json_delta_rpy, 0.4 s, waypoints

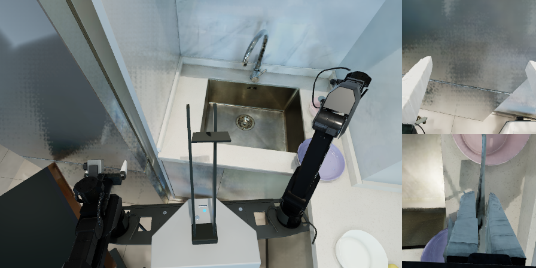R 350 -559 117, 32 -17 -93, -23 -97 10, 12. L 145 335 140, 93 3 -36, 1 -100 -5, 101. Camera -176 23 904, 49 -3 -87, -5 -100 1

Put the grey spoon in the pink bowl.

{"right": {"position": {"x": -0.6, "y": -17.4, "z": -6.7}, "rotation": {"roll": 0.7, "pitch": 0.6, "yaw": -0.8}, "grip": 0.00}}
